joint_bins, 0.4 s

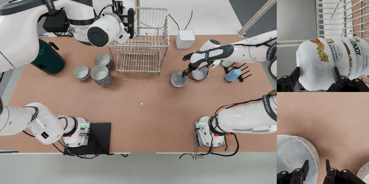R joints -9 12 20 -141 15 148 -32, 440 -398 60, -10 17 -98, 50 -84 -20, 39. L joints -43 -4 1 -114 79 151 0, 581 110 515, 91 -15 -40, -39 7 -92, 73. Camera -55 18 936, 36 1 -93, -1 -100 -2

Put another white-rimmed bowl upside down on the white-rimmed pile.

128 128 128 128 128 128 128 115 128 128 128 128 128 128 128 95
